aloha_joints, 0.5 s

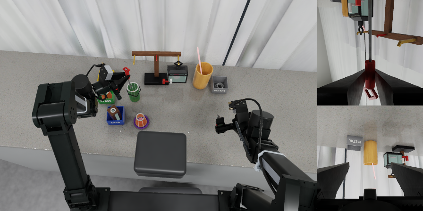R joints -11 72 19 13 -20 -14, 315 -257 184, 75 17 -64, -22 98 0, 83. L joints 7 129 55 73 65 1, 469 155 228, 55 -84 0, 84 55 0, 15. Camera -17 17 920, 45 1 -89, 2 -100 0
[0.126, 2.244, 0.954, 1.281, 1.131, 0.025, 0.17, -0.187, 1.254, 0.338, 0.221, -0.342, -0.250, 0.99]

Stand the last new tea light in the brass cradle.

[-0.018, 2.253, 0.942, 1.320, 0.825, 0.010, 0.00, -0.187, 1.254, 0.338, 0.221, -0.342, -0.250, 1.00]
